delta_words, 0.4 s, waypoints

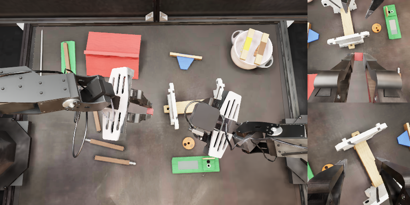R 102 589 86, -53 78 33, 31 -18 93, 46. L -21 533 91, 53 85 0, -9 6 -99, 13. Camera 705, -1 98 20, 100 1 0

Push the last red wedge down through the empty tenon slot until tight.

R close 1 L right 24 down 28 away 26 tipnear 4 ccw 10 close 13
